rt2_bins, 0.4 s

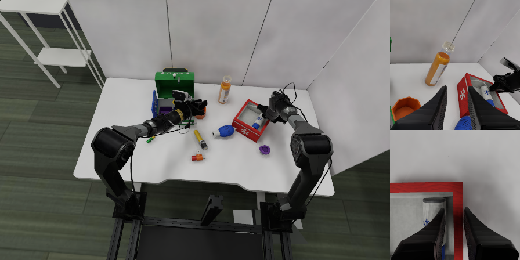R 435 -292 91, 27 -15 -95, -52 -86 -2, 23. L 409 40 210, 71 -66 -24, -50 -72 48, 25. Camera -136 40 961, 48 2 -88, 8 -100 2

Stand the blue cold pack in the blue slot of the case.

0 128 128 128 128 128 128 193 128 128 128 128 128 128 188
